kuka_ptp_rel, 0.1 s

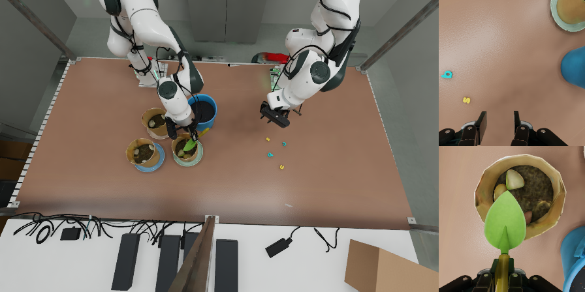R joints -107 -28 138 -99 28 129 90, 559 -95 233, 12 16 -98, -93 -33 -17, 17. L joints -10 -3 -13 -119 -14 116 12, 478 261 311, -4 -21 -98, -49 -85 20, 39. Camera 875 27 1047, -31 0 -95, -3 100 1

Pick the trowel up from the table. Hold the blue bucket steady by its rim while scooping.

R: PTP_REL {A1 1.38, A2 1.16, A3 -1.24, A4 0.46, A5 -0.33, A6 -3.21, A7 0.55}
R: GRIP(0.1)
L: PTP_REL {A1 0.00, A2 -0.17, A3 0.01, A4 -0.11, A5 0.01, A6 -0.03, A7 -0.01}
L: GRIP(38.4)
